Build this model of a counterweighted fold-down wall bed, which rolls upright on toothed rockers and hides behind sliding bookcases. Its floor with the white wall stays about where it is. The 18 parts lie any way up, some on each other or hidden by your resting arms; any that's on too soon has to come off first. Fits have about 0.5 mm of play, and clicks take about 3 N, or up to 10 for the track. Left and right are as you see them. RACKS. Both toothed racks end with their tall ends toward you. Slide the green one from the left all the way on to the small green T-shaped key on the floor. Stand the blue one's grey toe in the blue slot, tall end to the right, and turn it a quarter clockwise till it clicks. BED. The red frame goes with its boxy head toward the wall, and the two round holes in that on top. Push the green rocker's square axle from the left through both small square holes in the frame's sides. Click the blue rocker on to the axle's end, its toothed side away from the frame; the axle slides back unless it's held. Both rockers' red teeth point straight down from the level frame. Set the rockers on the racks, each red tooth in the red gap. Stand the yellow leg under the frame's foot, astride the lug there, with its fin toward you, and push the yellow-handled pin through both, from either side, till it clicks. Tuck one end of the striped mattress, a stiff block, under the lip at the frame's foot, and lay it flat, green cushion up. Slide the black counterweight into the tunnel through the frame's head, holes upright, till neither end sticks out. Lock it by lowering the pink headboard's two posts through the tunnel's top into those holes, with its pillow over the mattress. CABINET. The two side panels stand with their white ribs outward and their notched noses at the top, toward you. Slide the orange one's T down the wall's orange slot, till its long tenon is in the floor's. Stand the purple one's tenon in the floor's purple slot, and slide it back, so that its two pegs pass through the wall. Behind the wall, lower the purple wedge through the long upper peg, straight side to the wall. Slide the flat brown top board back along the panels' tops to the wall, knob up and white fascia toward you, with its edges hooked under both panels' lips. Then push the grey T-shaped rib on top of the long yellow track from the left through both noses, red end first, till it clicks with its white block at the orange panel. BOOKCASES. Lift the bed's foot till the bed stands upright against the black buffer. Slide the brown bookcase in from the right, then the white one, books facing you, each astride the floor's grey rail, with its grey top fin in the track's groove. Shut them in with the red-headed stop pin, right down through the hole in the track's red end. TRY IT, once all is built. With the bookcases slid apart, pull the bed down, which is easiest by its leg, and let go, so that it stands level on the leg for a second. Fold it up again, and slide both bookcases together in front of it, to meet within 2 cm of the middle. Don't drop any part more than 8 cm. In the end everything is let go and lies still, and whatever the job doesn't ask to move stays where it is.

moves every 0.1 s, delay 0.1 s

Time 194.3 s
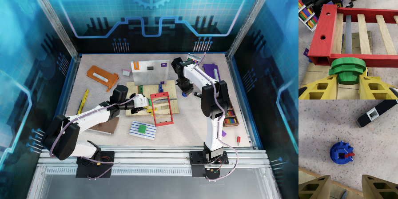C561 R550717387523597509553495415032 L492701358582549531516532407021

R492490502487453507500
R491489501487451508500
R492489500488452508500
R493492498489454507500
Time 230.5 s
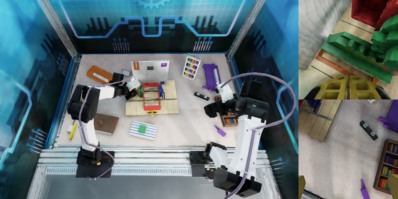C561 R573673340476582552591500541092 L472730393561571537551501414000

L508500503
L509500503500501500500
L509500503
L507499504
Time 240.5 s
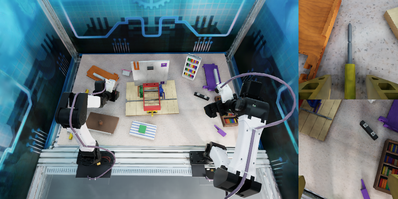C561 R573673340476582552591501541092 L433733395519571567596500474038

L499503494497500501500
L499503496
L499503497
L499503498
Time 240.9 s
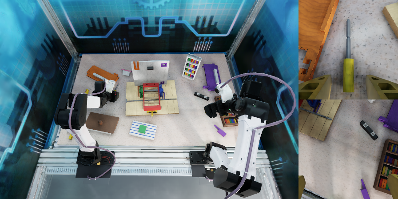C561 R573673340476582552591501541092 L433733394519573566596499473038

L499503498
L498503498
L498503498
L499503498
L499503498
L499503498
L499503498
L500503498
L499503498499499500462
L499503498499499500462
L501502499499500499484
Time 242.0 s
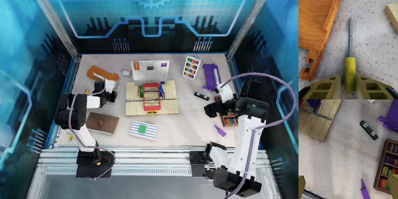C561 R573673340476582552591501541092 L432733393518573566597500474013

L501502499499500499490
L501502499499500499490
L501502499499500499490
L501502499
L501502499
L501502499
L501502499
L501502499
L501502499
L501502499
L501502499
L501502499
L501502499
L501502499
L501502499
L501502499
R493507508497500500487 L501496497498500500490
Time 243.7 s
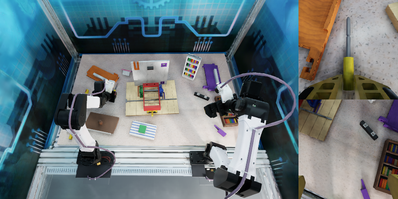C561 R573673340476582552591501541092 L432733393518573566597500474011

R486515517493500500487 L501489496
R466529528488501498466 L503481495498503501490
R455540536485504495473 L506473498499506501490
R444546534487507492469 L513471499501512502490
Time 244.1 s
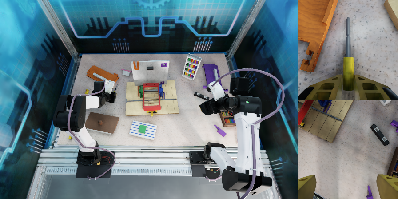C561 R562678344470585544586504550060 L432732390518576562597499474011

R442543531493511490482 L520469501503517503490
R439537520500514490491 L525470501505522503490
R437531514505514492500 L529470501506525502490
R444530509509518492500 L530471501508526501490
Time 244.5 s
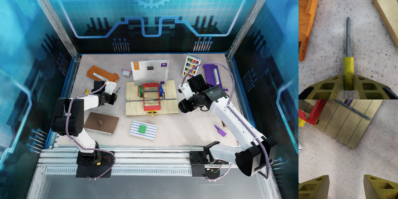C561 R537693348475592529583506555036 L435731385522582553593499463011

R453530507513521493500 L531470501509527501490
R468527510516525493500 L531470500509527500490
R479523513517527494500 L530468500510527500490
R487517516518527495500 L529467501511526498490
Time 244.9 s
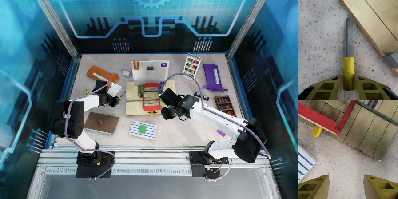C561 R519704344484592535587497549036 L441730379531584544583498445011

R491513515519525496500 L533466499512528497490
R492511511521522498500 L539467496512531494490
R492511508522521499500 L545467493511535491490
R491510505523520501500 L551468491511537488490
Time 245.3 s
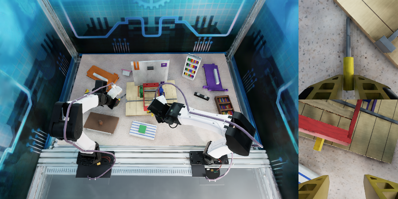C561 R512710344493587549594489533036 L440729375530587540577503436011

R489508504524519502500 L556469487510539486490
R488506501526519505500 L559470484509541483490
R488504498528518507500 L562472481508542482490
R488502494530517510500 L562473479508542480490
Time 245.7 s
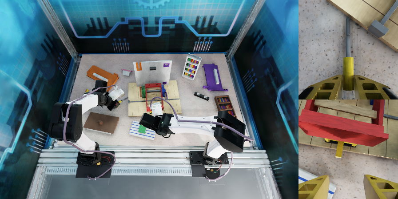C561 R505714340496578563597489520036 L443729371535588533564503423011

R488499491532516513500 L561473479509541479490
R491497492529513513500 L558473481510539478490
R494496494525510512500 L555472485511536477490
R501493502519509508500 L552472489513534476490
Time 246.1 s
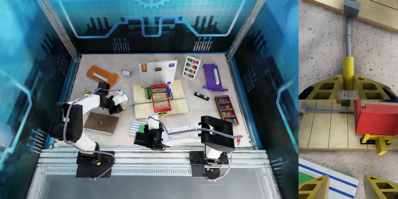C561 R499718333493563577599496512036 L450729361546587516542495409011

R505491507515507504500 L550471493515533475490
R507492510512506501500 L547470497515529475490
R509493509511505498500 L544469501516526475490
R509494508510504497500 L540469509516520477490
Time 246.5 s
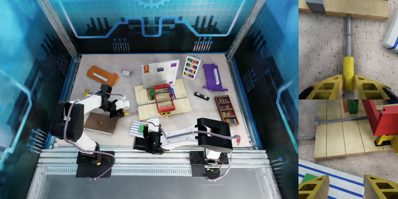C561 R497717332491557582600504508036 L455730353554584502522488403011

R510495507509504496500 L536470515516515479490
R509496506508503496500 L533470520516511480490
R507497505506502496500 L532471522517509481490
R505497503505501497500 L531471523517509482490
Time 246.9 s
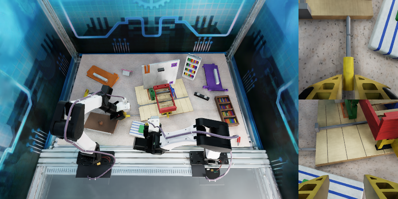C561 R498717333494553585600503505036 L457729350558582497514487402011

R503498502503501498500 L530471524517508482490
R502499501 L528471525516507483490
L520475527515504486490
L508483528514500493490
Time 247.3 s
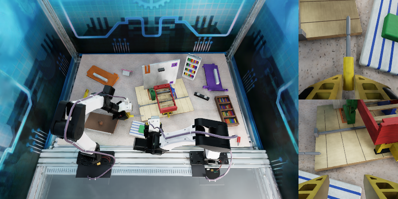C561 R499716334495550587600502504036 L464725349567574495505489401011

L501490522511498497490
L498496515508498500490
L497498511505498501490
L496499507503498502490
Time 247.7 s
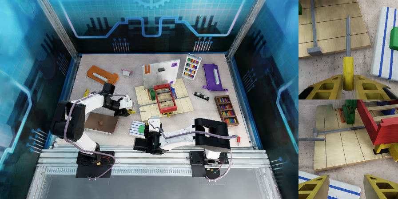C561 R499716334496550587600502504036 L467722354571570500503497400011

L496500505502498502490
L496500503
L497501502
L497503501
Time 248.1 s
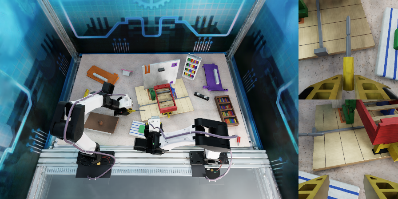C561 R499716334496550587600501504036 L467721355572570503504500400011

L497503500
L498502500
L499502499
hold
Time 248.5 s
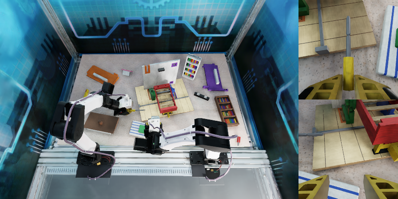C561 R499716334496550587600501504036 L466722355571571503504500400011

hold
hold
hold
R507497499499498500500 L508502498498498501490
R515494499498496499500 L515504498498496503490
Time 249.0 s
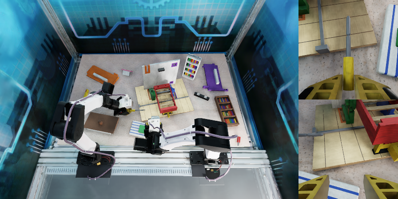C561 R499716334496550587600501504036 L466722355570571504505500400011

R529493499498494499500 L519504498499495503490
R539491498499492501500 L520504496500496503490
R542490498499491502500 L517506496500495502490
R529492500500492503500 L512507496499495502490
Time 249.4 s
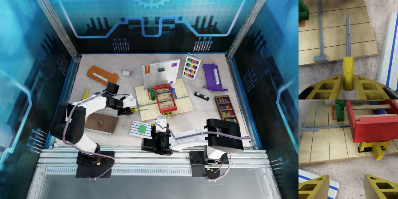C561 R510715332493551585600497509036 L471722355568573506508500400011

R526498500500492503500 L514507495499495501490
R528503499500491503500 L517506494500495501490
R527505499500492502500 L516505493500496501490
R519503500501494504500 L519503493501495500490
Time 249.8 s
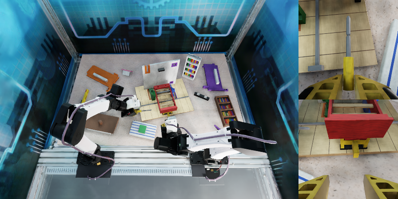C561 R522715332488552585599497516036 L476723354567574507512499401011

R510502500501496505500 L520503494501494499490
R506503500501497505500 L516503495501495499490
R502501501501498505500 L515502496501494499490
R498499502501499505500 L514501497501494498490
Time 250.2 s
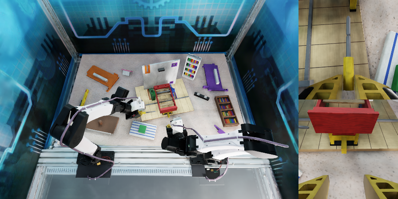C561 R527716331485552584598497520036 L482723352567574510516499401011

R497498502500499505500 L515501495502495498490
R498498501500499504500 L512501496502496498490
R498499501500499504500 L510501497502497498490
R498499501501499504500 L508500497502498498490
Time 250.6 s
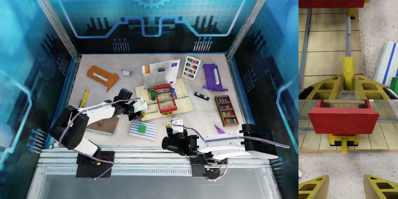C561 R527716331484551584598498520036 L486722350567573512520498402011

R498499501500499503500 L509500496
R498499501 L509500495
R498498500 L509501494
L506502496
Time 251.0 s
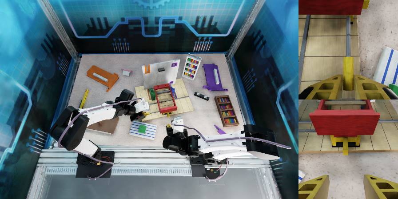C561 R526716332481551584598501521036 L488722349568572513521498402011

L504502498
L502502499
L501503498
L502503498
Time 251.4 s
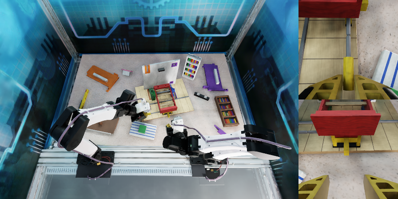C561 R526716332481551584598501521036 L489721349568572513522498402011

L502503498
L502501499
L501500500
hold
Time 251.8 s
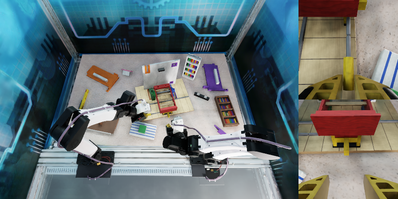C561 R526716332481551584598501521036 L489722348568572514521499402011

hold
hold
hold
R497505509
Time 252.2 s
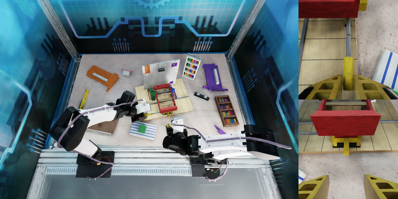C561 R526716332481551584598501521036 L489722349568572515521500402011

R492510518500498500500
R490514524
R486514524500497501500
R481510524501496503500
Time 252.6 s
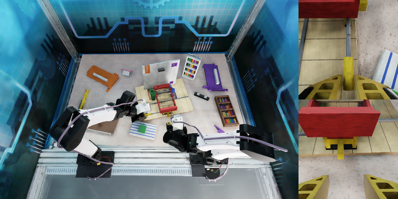C561 R527720337484552584598499519036 L489722349568572515521500402011

R480506523501496505500
R483504519502496505500
R485502516502496505500
R487502514502496504500
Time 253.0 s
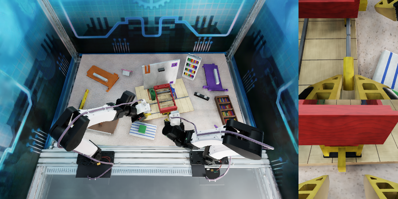C561 R524724343484553583598499520036 L489722349568572515521500402011

R489502513502497503500
R490502511502497503500
R492503509501498503500
R494503509
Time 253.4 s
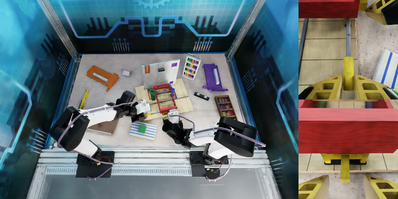C561 R523725347482552583598500521036 L489722349568572515521500402011

R496504509501500502500
R496504508
R496502506
R495499505
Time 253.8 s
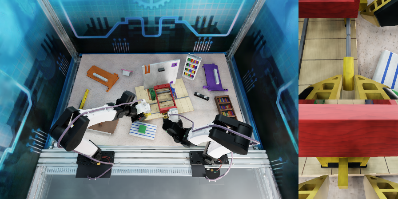C561 R523727348483553583598499521036 L489722349568572515521500402011

R495498504
R495499503
R496499503
R496500503
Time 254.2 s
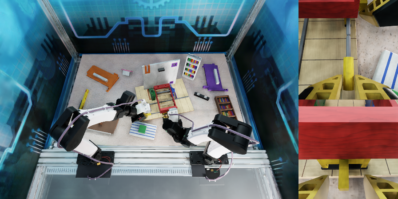C561 R523727349482552583598500521036 L489722349568572515521500402011

R497500502
R498499501
R498499501
hold
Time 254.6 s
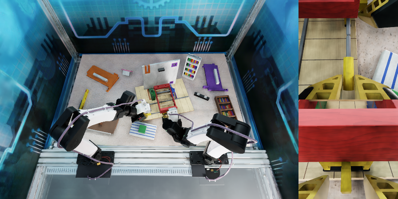C561 R522727349481551584598501521036 L489722349568572515521500402011

hold
hold
hold
R500500500500501500463
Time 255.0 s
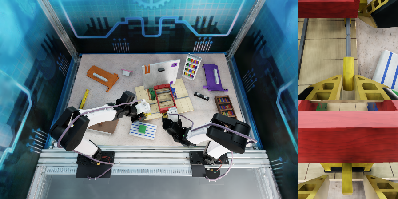C561 R522727349481551584598502522036 L489722349568572515521500402011

R500500500500500500463
R500500500500501500486
R500500500500500500491
R500500500500500500491
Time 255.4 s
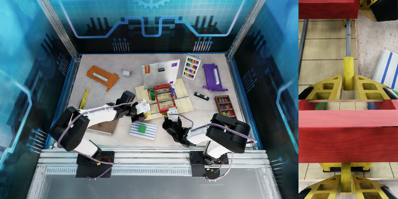C561 R522727349481551584598501522009 L489722348568572515521500402011

R500500500500500500491
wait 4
R500500498
R500500497
R500500497
R501500498
R502500498
R502500498
R502500498
R502500498
R502500498
R502500499
R502500499
R502500499
R502500500
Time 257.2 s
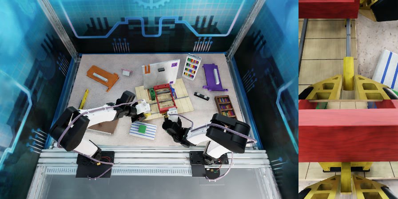C561 R522727349481551584598502521009 L489722348568572515521500402011

hold
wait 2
L503499501
L506499501500499501490
L507498502500499502490
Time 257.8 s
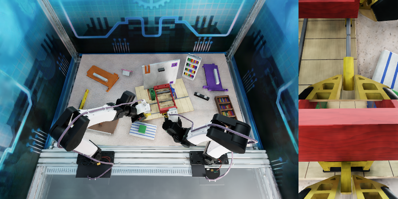C561 R522727349481551584598502521009 L490722348568572514521500402011

L505498504
L503498508
L503496510
L504495510
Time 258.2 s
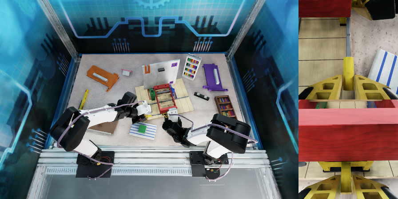C561 R522727349481551584598502521009 L490723346567573513520499402011

L504496510
L504496510
L503497508
L501501504
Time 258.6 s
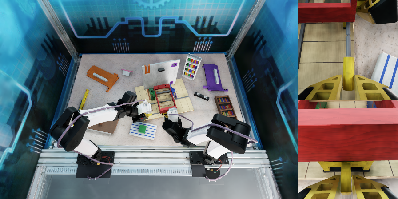C561 R522727349481551584598502521009 L491721348567573515521500402011

L500503501
L500503501
hold
hold
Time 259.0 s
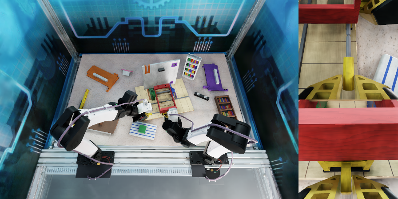C561 R522727349481551584598502521009 L491721349567573515522500402011

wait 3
L501500501
L502499501
L502499501
L503498501
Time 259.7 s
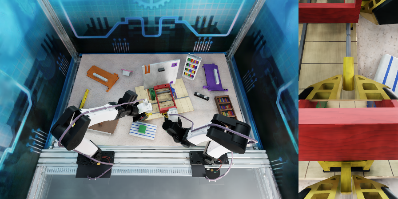C561 R522727349481551584598501521009 L491722349567573515522500402011

L503499500
L503500499
L503501499
L503501500
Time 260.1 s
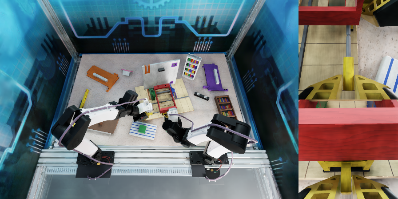C561 R522727349481551584598501521009 L492721349567573515522500402011

L503500501
L503498502
L504497501
L505497500
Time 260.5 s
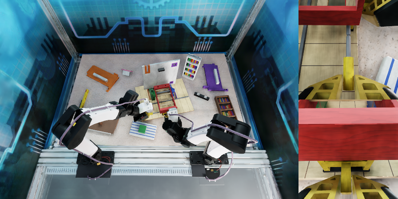C561 R522727349481551584598501521009 L492722349566573515522500402011

L505498500
L506498500
L504498501
L502499501
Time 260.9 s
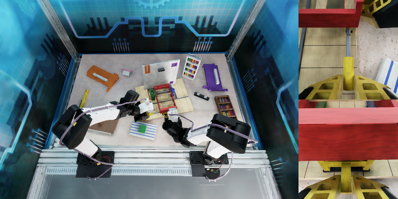C561 R522727349481551584598501521009 L493722349566573515522500402011

L502499501
L502499501
L501499501
L501499501
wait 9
L503499502
L506499503
L508499503
L509499503
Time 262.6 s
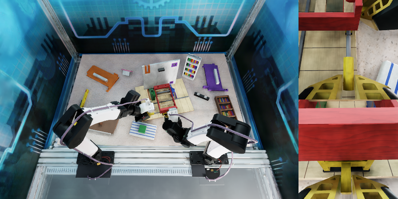C561 R522727349481551584598501521009 L494722349567573515522500402011

L507499503
L507499503
L508499502
L506499502
